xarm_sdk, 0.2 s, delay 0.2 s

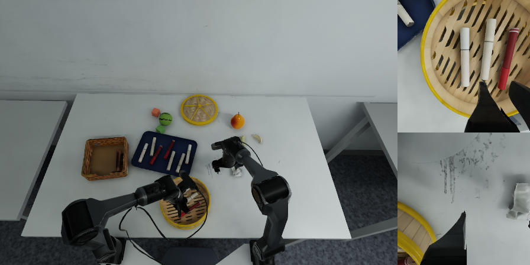R 331 -170 67, -2 -1 -100, 24 -97 1, 83. L 169 37 110, 10 -11 -99, -75 -66 0, 33. Camera -103 -31 1045, 54 -1 -84, 1 -100 2
right.set_servo_cartesian([330.8, -170.2, 67.2, 179.5, 1.0, 14.1])
right.set_gripper_position(703)
left.set_servo_cartesian([169.0, 37.4, 110.4, -179.9, -8.5, -49.0])
left.set_gripper_position(283)

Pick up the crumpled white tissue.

right.set_servo_cartesian([333.0, -188.3, 67.5, 179.5, 1.0, 13.6])
right.set_gripper_position(700)
left.set_servo_cartesian([184.9, 40.4, 97.4, -179.9, -7.8, -48.7])
left.set_gripper_position(277)
